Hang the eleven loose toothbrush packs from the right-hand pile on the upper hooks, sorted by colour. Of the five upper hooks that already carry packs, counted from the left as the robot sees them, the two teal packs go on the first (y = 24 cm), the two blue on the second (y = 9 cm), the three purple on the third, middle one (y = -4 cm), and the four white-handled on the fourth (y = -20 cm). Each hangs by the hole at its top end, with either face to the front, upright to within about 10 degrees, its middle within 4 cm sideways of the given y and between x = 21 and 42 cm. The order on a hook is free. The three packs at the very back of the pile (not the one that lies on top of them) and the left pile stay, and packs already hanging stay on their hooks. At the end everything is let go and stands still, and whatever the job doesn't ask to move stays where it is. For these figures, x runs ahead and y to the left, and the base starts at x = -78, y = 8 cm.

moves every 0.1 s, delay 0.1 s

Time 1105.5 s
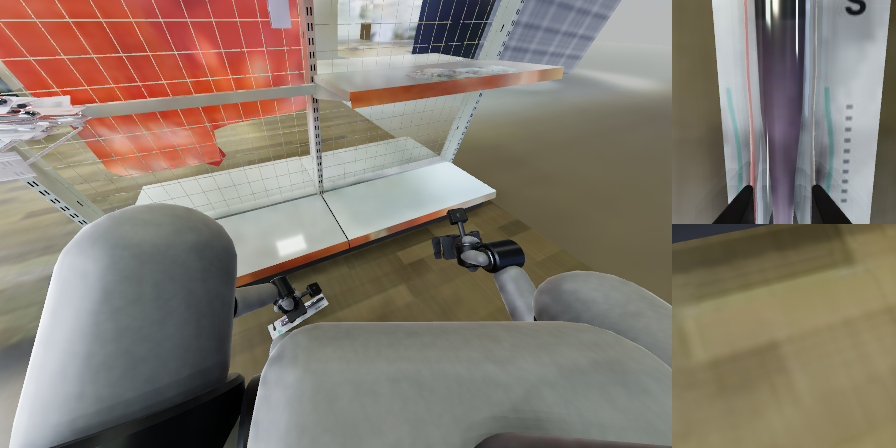C546 R592632351510570571598481504089e592602237 L464697317509599508555502416019e433580271

hold
hold
hold
hold
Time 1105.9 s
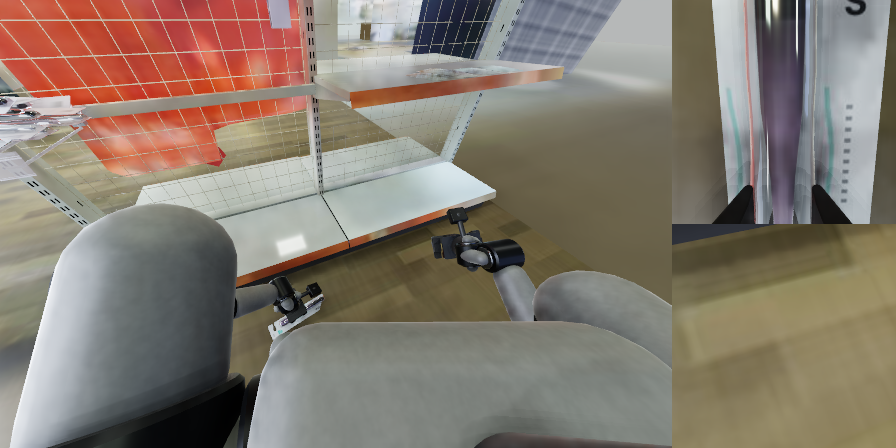C546 R592632351511570571598481504089e591602238 L464697317509599508555502416019e432580271

R499483500 L500491500
R499467500 L500482500
R500455503 L502471500
R498456503 L499465502
R497460501e497499516 L497455503
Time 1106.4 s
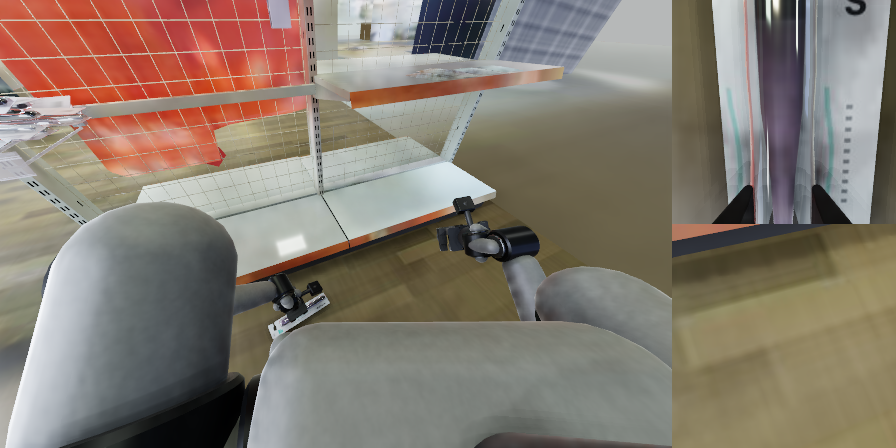C546 R593620351512570571598479503089e592602241 L466691316510599507555500416019e429576270

R498459501 L496448502
R498458502 L495442503
R501457502 L495440504
R500457502 L495440502
